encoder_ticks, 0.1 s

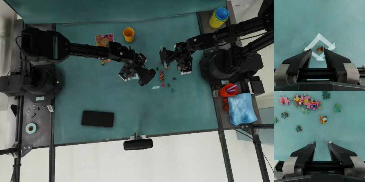R joints -9 -10 55 0 45 -14, 30 -253 40, 1 0 -100, 100 9 1, 28. L joints 2 32 -3 0 58 52, 17 -11 24, 0 -3 -100, -63 77 -2, 29. Camera -271 -8 861, 21 -1 -98, -10 -100 -1
1951,1933,2678,2047,2556,1889,28,2065,2412,2018,2048,2711,2640,29

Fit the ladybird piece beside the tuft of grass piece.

1951,1933,2678,2047,2556,1889,28,2067,2425,2019,2048,2716,2640,31
